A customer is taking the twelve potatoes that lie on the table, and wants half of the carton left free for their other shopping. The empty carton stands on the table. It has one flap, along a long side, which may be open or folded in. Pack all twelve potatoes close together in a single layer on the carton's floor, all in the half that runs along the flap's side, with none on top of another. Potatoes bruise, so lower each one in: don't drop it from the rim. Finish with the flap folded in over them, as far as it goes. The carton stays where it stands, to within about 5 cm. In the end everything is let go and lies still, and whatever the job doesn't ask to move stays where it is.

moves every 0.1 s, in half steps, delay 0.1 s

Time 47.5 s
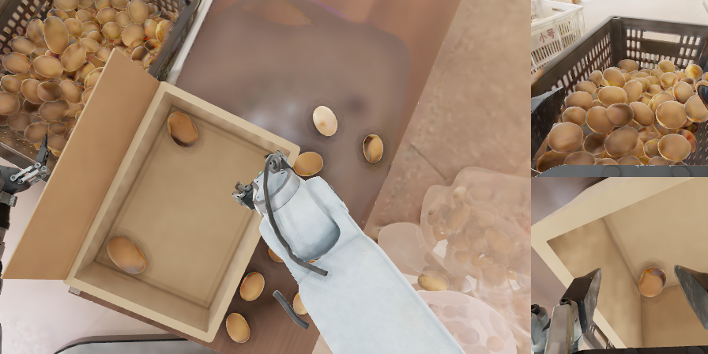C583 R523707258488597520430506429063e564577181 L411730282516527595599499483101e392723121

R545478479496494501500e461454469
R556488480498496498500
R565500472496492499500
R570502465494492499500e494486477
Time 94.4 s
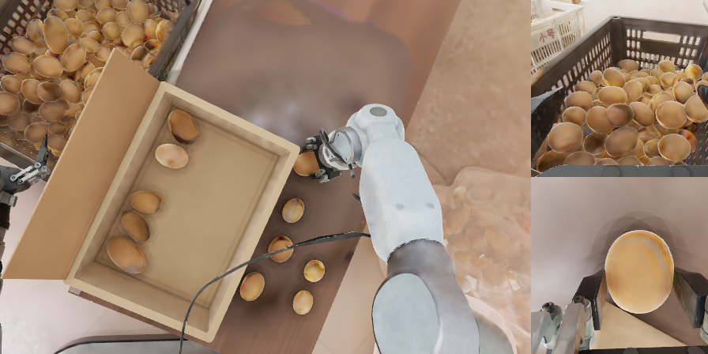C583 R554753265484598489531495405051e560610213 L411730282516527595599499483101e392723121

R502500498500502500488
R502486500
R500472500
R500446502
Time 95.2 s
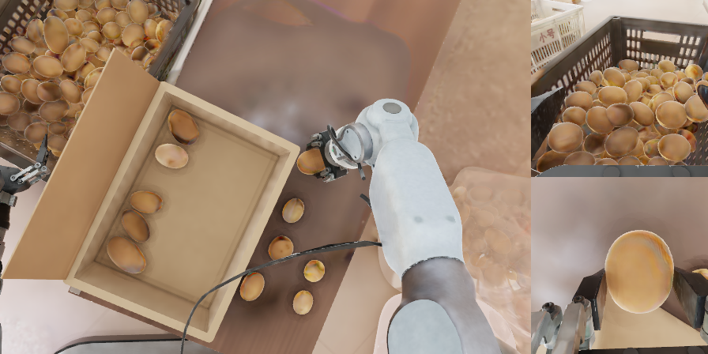C583 R554741265484598490530495405051e561602209 L411730282516527595599499483101e392723121

hold
hold
R501480496498504498490
R501458494500510498490
R501428494502518500490
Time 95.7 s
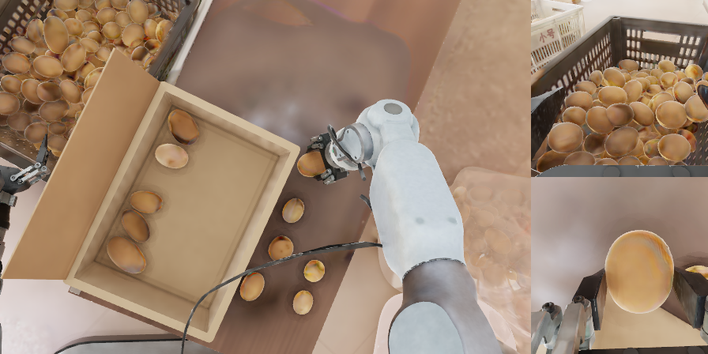C583 R554738264485598490527494404051e562599206 L411730282516527595599499483101e392723121

R502412484502522500490
R502398473502526500490
R495390464502528500490
R478390463502532500490e482414422
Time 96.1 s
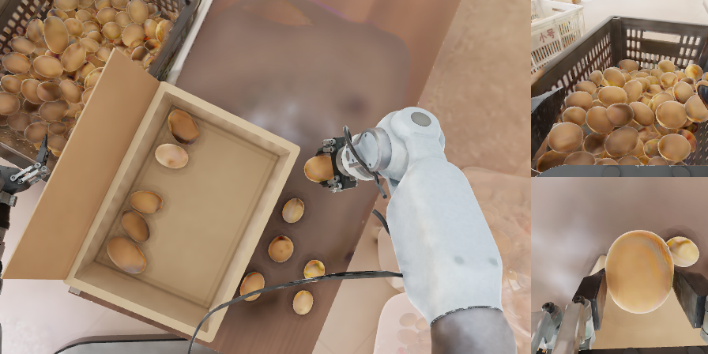C583 R555719259483598493508494400051e562587195 L411730282516527595599499483101e392723121

R460394463502532502490e467416426
R449422471502528500490
R443450482502524498490
R435464485500520500490
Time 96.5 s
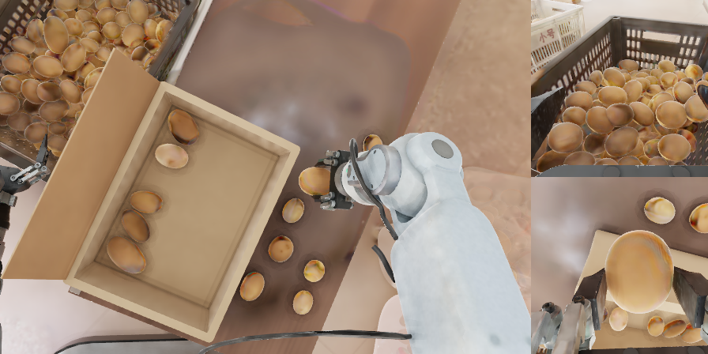C583 R545703254482598498486495401051e558574184 L411730282516527595599499483101e392723121

R456474492500512500490
R453488497500512500490
R437498499502518500490
R423498497502518500490
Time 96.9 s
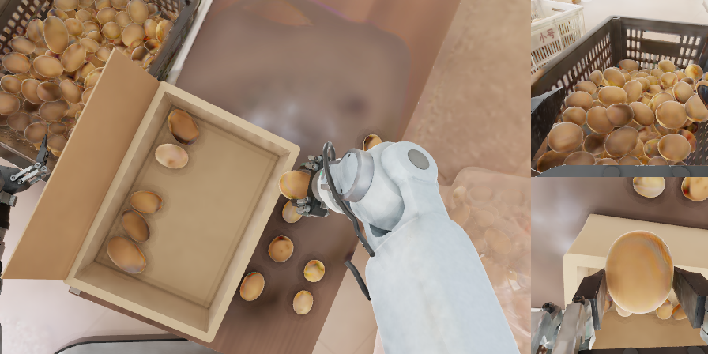C583 R534700253482598500473496404051e553570182 L411730282516527595599499483101e392723121

R449498495500510500490e468484503
R449506497500510500490e465488511
R442516503500516500490
R429522496500518500490
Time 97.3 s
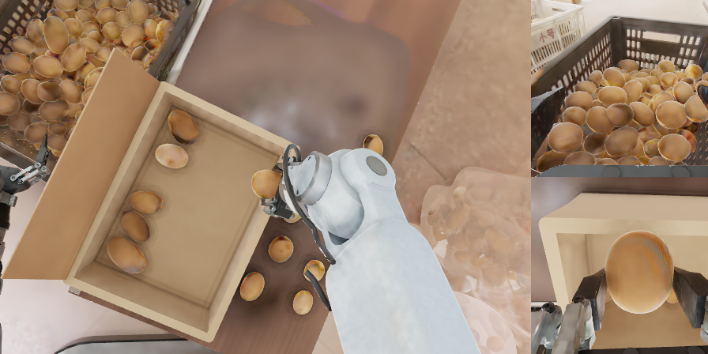C583 R522701253482598503463496407051e548568183 L411730282516527595599499483101e392723121

R451516497500512500490
R453520495498510500490
R443528500500516500490
R431534496500518500490
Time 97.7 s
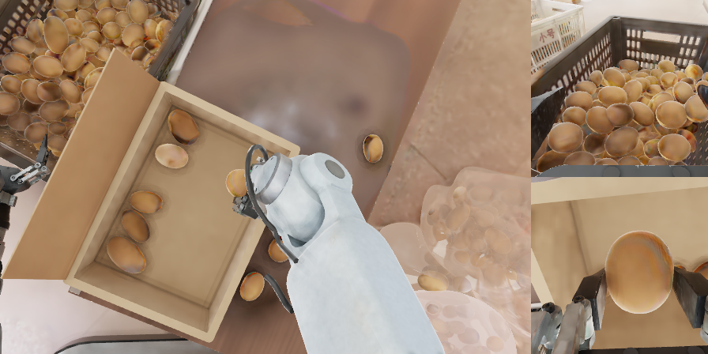C583 R512705254482598505452496412051e544569186 L411730282516527595599499483101e392723121

R453524495500510500490e497510521
R455526495498510500490e499514522
R445534500500516502490
R433542496500516502490
